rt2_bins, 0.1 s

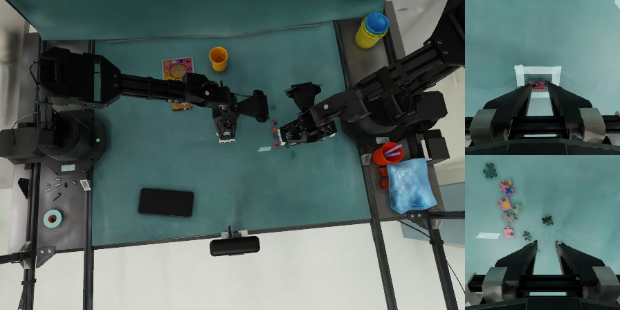R -65 -225 41, 0 0 -100, 8 -100 0, 25. L 15 -5 16, 0 0 -100, -100 0 0, 23. Camera -271 -8 861, 21 -1 -98, -10 -100 -1

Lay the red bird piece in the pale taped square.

0 128 128 128 128 128 128 161 134 137 128 129 128 127 183
